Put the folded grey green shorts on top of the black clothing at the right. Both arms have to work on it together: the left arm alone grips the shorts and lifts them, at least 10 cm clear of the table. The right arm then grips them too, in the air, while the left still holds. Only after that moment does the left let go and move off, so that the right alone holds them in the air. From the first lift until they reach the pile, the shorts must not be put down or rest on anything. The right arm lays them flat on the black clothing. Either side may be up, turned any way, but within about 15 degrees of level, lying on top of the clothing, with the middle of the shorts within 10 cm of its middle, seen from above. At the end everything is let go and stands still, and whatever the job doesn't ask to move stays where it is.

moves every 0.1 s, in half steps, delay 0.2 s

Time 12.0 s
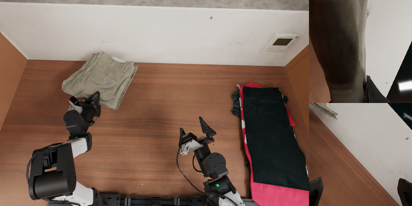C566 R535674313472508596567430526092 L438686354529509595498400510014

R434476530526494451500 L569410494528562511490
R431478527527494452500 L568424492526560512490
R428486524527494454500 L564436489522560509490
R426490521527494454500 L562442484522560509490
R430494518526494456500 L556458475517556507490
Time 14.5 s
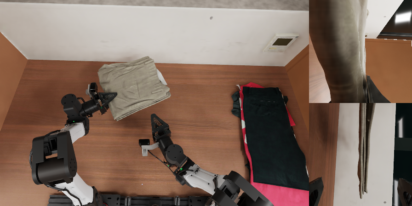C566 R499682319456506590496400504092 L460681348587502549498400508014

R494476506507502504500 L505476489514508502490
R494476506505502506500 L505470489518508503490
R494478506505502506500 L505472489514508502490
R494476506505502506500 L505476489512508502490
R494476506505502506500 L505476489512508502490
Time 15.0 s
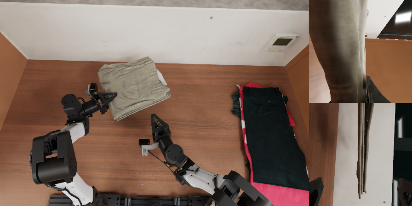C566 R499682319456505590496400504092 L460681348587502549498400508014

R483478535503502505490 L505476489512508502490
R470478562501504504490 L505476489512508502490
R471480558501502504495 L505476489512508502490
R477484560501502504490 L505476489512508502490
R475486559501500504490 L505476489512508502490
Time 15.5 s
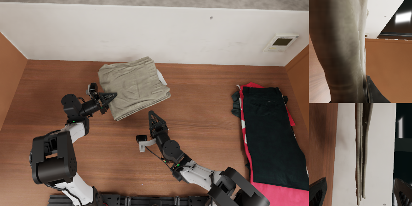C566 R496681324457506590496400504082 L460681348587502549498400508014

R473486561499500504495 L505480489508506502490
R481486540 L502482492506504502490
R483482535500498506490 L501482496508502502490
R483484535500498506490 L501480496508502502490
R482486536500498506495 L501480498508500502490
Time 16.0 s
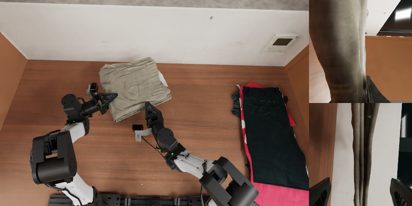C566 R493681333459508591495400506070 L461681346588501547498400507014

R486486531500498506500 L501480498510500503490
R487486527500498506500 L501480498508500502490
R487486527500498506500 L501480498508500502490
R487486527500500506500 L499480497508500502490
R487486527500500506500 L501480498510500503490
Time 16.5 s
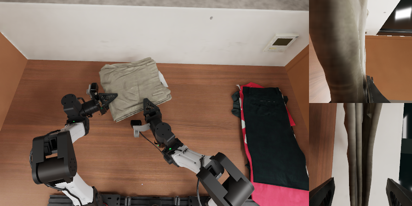C566 R491681338458509591494400507063 L461680346589501546498400507014

R489486522500500506500 L501480498510500503490
R493486517502500507460 L500480500508500502490
R494486513502498507460 L501480498508500502490
R496486513502498507460 L500480500510500503490
R496486513502500507477 L499480497508500502490
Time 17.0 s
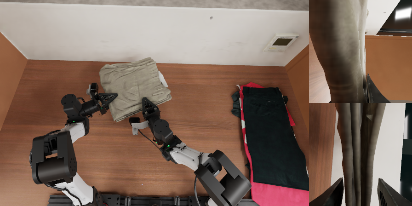C566 R490682340459509591494400508032 L461680346589501546498400507014

R497492510500500506487 L501480498508500502490
R497492510500500506488 L501480498508500502490
R497492510500500506488 L501480498508500502490
R497492510 L501480498508500502490
R497494510 L501480498508500502490
R497492510 L501482498508500502490
R500492508 L503482497508502502490
R500492508 L503482497508502502490
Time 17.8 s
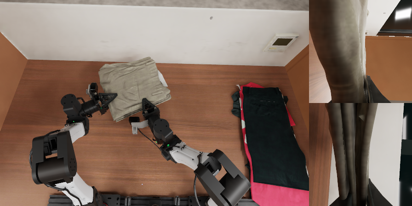C566 R489681341458508590495400507013 L460681347588501547498400506014

R500492508 L503482497508502502490
R500492508 L503482497508502502490
R500492506 L503480497508502502490
R500492506 L503482497508502502490
R500492506 L505482497506502500490
R500494506 L505482497506502500490
R500494506 L505484497506502502490
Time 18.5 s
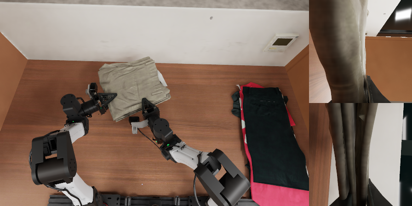C566 R489681341457508590495400507013 L460680347588501548498400506014

R501496504 L506486495506504502490
R501496504 L506486495506504502490
R501494504 L506484495506504502490
R501494504 L506484495506504502490
R501494504 L506484495506504500490
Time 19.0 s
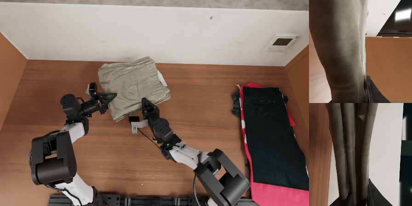C566 R489681341457508590495400507013 L460680347588501548498400506014

R501494504 L508484496506504500490
R501494503 L508484496506504500490
R503496503 L508488496506504502490
R503498503 L506488495506504502490
R503498503 L506488495506504502490
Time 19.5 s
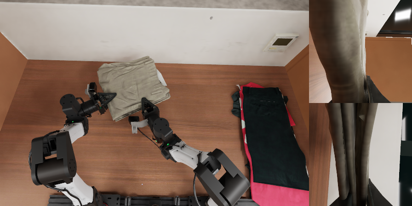C566 R489680341457508590495400506013 L460680347588501548498400505014

R501496503 L506486495506504502540
R503496503 L506486495506504502540
R504492501 L500494494504502501540
R502476501506500502490 L496512492500502500540
R502474501506500500490 L488514492498496499531
R503470499508500500490 L478514491494490498511
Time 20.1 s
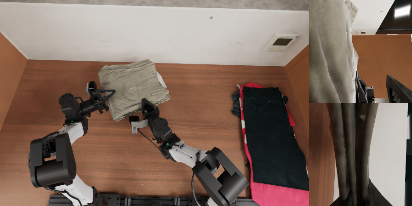C566 R489684342457511590497401511013 L460677346589500546500400501070

R531466493510512501490 L471520487492486498500
R560464487510526501490 L468528482490486497500
R577468482511532499490 L470534482487486496500
R598462480511542499490 L467534484487486496500
R608456481513546498490 L465528483489484496500
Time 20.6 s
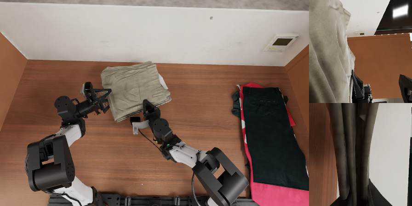C566 R491686341460513591497401513013 L456676344587499549500400497091

R604450482515544498490 L469528484489486496500
R607446481516544501490 L470534480489486496500
R605440478518544502490 L470538480487486494500
R597440478518542503490 L470538480487486494500
R601444477516542503490 L461526477485478493500
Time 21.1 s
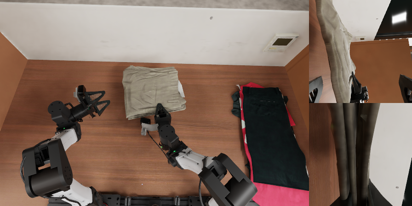C566 R508688338483515597496401514013 L450676342584499555501400496091

R604448474514544502490 L451514474483470493500
R598450474514542502490 L448506478485468493500
R600452475514544502490 L445502483486462491500
R605458472512544502490 L442506484482458490500
R599460470512540502490 L445510487481460488500
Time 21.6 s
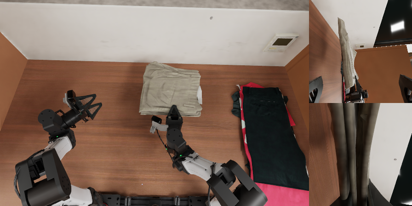C566 R524686335507512599497401512013 L442672337576498564503400494091

R600460468512542502490 L443504489485458489500
R601462466512544502490 L438504489483456486500
R594464468512540502490 L442510490481458486500
R599466466511542499490 L459522498483468486500
R602468462511542499490 L474536502483480486500
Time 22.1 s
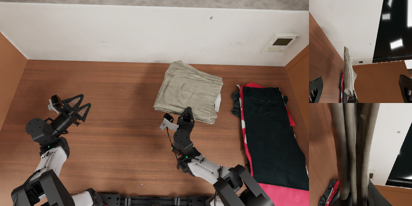C566 R541685332530510595499401511013 L432664333561498580504400494091

R593468464510540501490 L482550505481486486500
R595470463510542501490 L484550503481488486500
R596470461511542499490 L487550502481488486500
R590476461509540499490 L487550502481490486500
R592476459507540498490 L487550500481490486500
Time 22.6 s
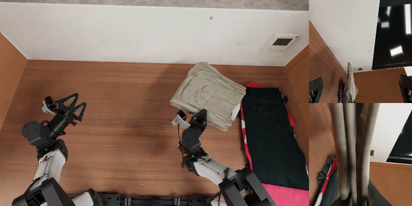C566 R558684329551508585501400509013 L429661333555497583505400493091

R592476459507542498490 L487548500481490486500
R586476460507538498490 L489548501483490486500
R588478458507540498490 L489548501483490486500
R589478456507540498490 L489548501483490486500
R582480458507538498490 L489546503483492486500
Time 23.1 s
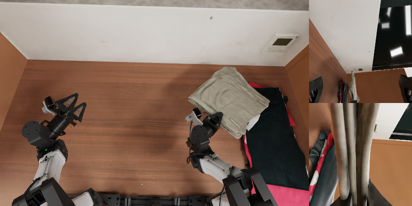C566 R575683325571507570502400508013 L429662333555497584504400494091

R582482458505538497490 L489546503483492486500
R583484461505540497490 L489544501483492486500
R576486465505536497490 L489544501485492487500
R577484467503538497490 L489544501485492489500
R578480472505538497490 L489546501483492488500
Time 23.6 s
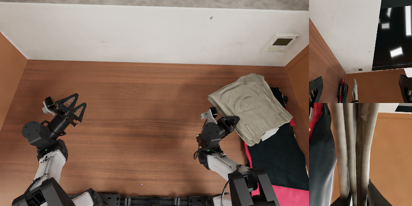C566 R590683321584505554503400506013 L429662333554498584504400495091

R573476474505536497490 L489546503483492486500
R573482473505538497490 L491544501485492489500
R575486473505538497490 L491544501485492489500
R569490473504536499490 L491544501485492489500
R563506473504534501490 L489544501485492489500
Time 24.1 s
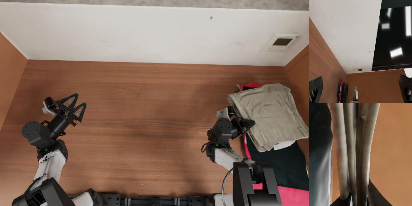C566 R608684316595505531504400506013 L429662333554498584503400495091

R560520475505532504490 L491544501485492489500
R544518480505526504490 L491538503486492490500
R522532484506518506490 L491536503488492490500
R505540489510512507490 L491536501488494490500
R502546492510508509490 L493536502488494490500
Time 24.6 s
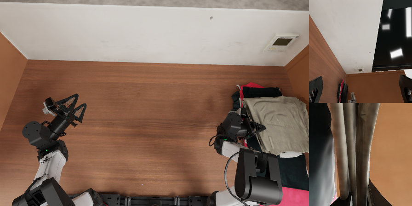C566 R621691312599509512508401508013 L429663333554498584503400496091

R502544492510508509490 L492536504488494490500
R501530496514506509490 L492536504486494490500
R502522501515506507490 L492536504486494490500
R504508499512506508514 L492536504486494490500
R509504499505504512507 L492536504486494490500
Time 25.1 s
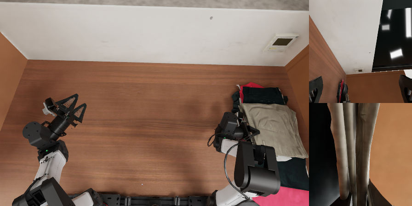C566 R621703311598518510518402507013 L429663333553498585503400496091

R509500497502502513523 L493536502486494490500
R513488500507502513515 L493536502486494490500
R511480504508500513527 L493536502486494490500
R511474504510500514519 L493536502486494490500
R511472505510500514527 L493536502486494490500
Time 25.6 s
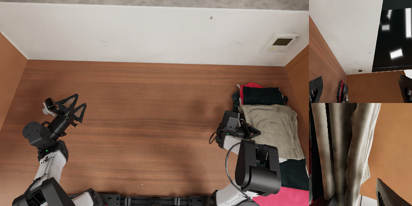C566 R623709310596529506528404509042 L429663333553498585503400496091

R511476505508500515519 L492528504490496493500
R507480504506498514526 L494520505493498496500
R503482505506498514518 L495516503495498496500
R470490501505496512508 L495512503
R435496499503494509500 L497512503
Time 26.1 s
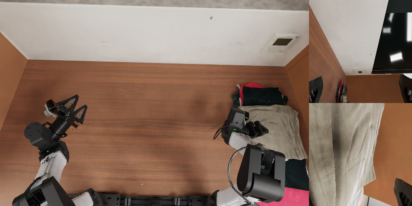C566 R625707311592538504537407506087 L428666333552500586500400500091

R413494496505494504500 L497512501
R406490498508496500500 L497512501
R415466499512496495500 L497512501
R430446501517494493500 L497510501
R445440502519494491500 L497510501
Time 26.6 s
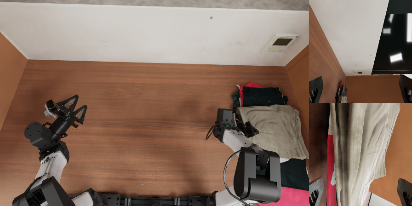C566 R612709309589546505545412513091 L428666333551500586499400500091

R458438502516492490500 L497510501
R466444500511492491500 L497510501
R473448498507490492500 L497510501
R480450498505492491500 L497510501
R482456497502492492500 L497506501
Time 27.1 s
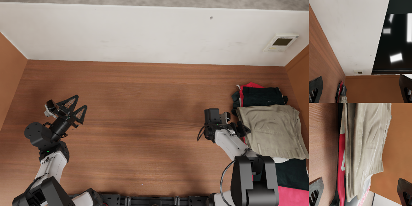C566 R601704309588545512544411509091 L428666333551500586499400501091

R484460497500492492500
R484462497502492492500
R484460497502492492500
R484460497500492492500
R488464498500492492500
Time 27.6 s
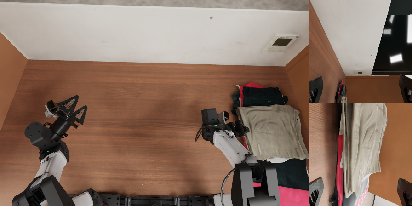C566 R598700309588545516544411509091 L428667333551501586498400502091

R494468498502494492500
R497472497500496492500
R497474497500496492500
R497476497499496491500
R497476497499496491500
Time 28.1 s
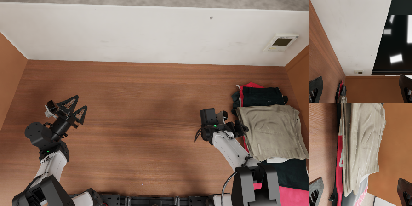C566 R597699310588545517544411509091 L428668333551501586498400502091

R497476497499496491500
R497476497499494491500
R497476495499494491500
R497476495499494491500
R497476495499494491500
R497478495497494491500
R497478495497494491500
R497478495497494491500
R497478495497494491500
R497478495497494491500
R497478495497494491500
R500482494496496492500
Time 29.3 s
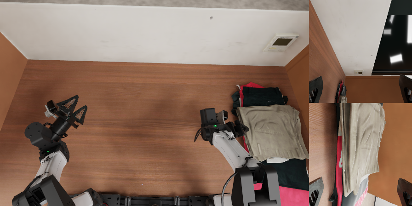C566 R596698310588545518544411508091 L428668333551501586498400502091

R500492494495498494500
R500500494
R500502494
R500504494
R500504494
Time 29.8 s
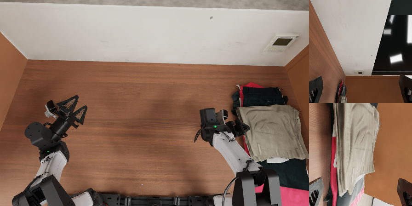C566 R596695310589542519541409509091 L428668333551501586498400502091

R500504494
R500504494
R500504494
R500504494
R500504494
R500504494
R500504494
R501504496
R501504496
R501504496
R501502496
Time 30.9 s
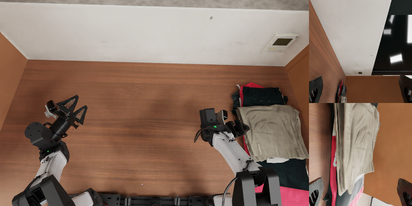C566 R596695310589542519540409510091 L428668333551501586498400502091

hold
hold
hold
hold
hold
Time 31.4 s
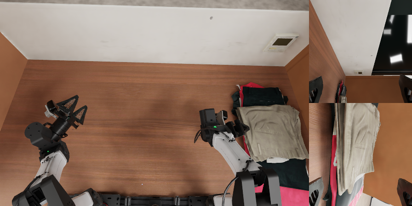C566 R596695309589542519540409511091 L428668333551501586498400502091

done
